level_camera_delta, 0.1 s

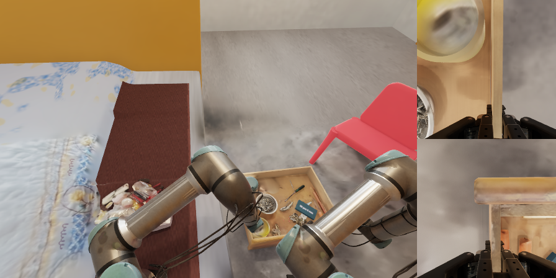R 767 1259 447, 0 100 0, -99 0 -13, 11. L 218 1257 511, -1 100 0, -99 -1 -13, 12. Camera 1327, 1 76 65, 100 -1 0

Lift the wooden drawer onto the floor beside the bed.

R500503500500500500489 L500503501500500500488
